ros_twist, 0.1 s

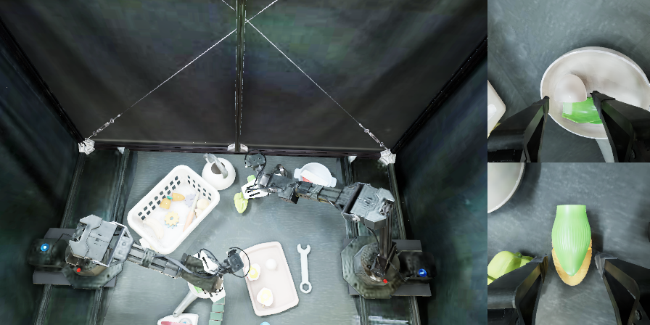R 262 -73 18, 28 21 -94, 40 -91 -9, 49. L -43 99 38, 26 15 -95, -81 -51 -30, 45. Camera -236 -7 1249, 44 -1 -90, 3 -100 3

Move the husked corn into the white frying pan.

right_twist: {linear: {x: 0.000, y: 0.000, z: 0.000}, angular: {x: 0.00, y: 0.00, z: 0.00}}
right_gripper: {position: 0.048}
left_twist: {linear: {x: 0.009, y: 0.006, z: -0.019}, angular: {x: 0.00, y: 0.00, z: 0.00}}
left_gripper: {position: 0.044}
